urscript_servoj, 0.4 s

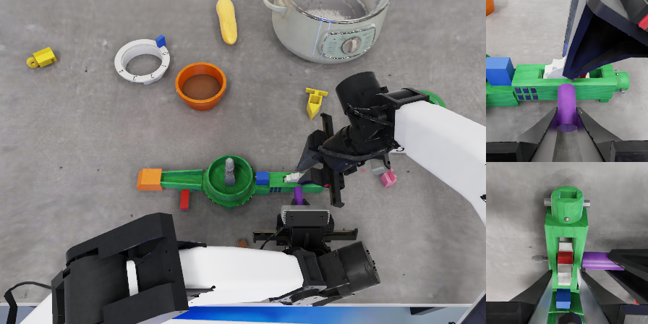R joints 19 104 71 -45 -28 110, 323 -106 55, -1 49 -87, -100 -3 0, 21. L joints -75 128 82 -16 -60 -60, 272 -104 33, 87 3 -49, 3 -100 1, 16. Camera 4 -1 706, 46 0 -89, 3 -100 2
servoj([0.3346, 1.8158, 1.2385, -0.7774, -0.4832, 1.9121]) # right
rq_move(195) # right
servoj([-1.3032, 2.2380, 1.4274, -0.2818, -1.0431, -1.0538]) # left
rq_move(210) # left

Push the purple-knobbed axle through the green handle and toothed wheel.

servoj([0.3346, 1.8158, 1.2385, -0.7816, -0.4832, 1.9121]) # right
rq_move(196) # right
servoj([-1.3038, 2.2414, 1.4328, -0.2909, -1.0446, -1.0537]) # left
rq_move(171) # left
